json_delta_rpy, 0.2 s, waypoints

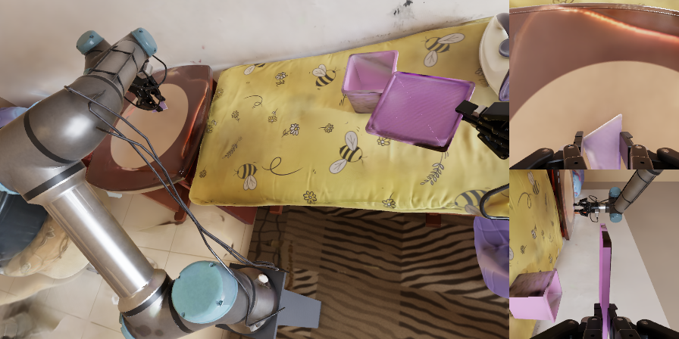R 360 -46 194, 62 79 -1, 1 0 100, 9. L 578 871 45, -1 0 -100, -98 -18 1, 42. Camera 6 2 729, 36 48 -80, 21 -88 -44

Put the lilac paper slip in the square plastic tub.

{"right": {"position": {"x": 0.0, "y": 0.1, "z": -0.1}, "rotation": {"roll": 0.0, "pitch": 0.0, "yaw": -0.1}, "grip": 0.00}, "left": {"position": {"x": 0.5, "y": -35.1, "z": 70.0}, "rotation": {"roll": 0.0, "pitch": 0.0, "yaw": -2.6}}}
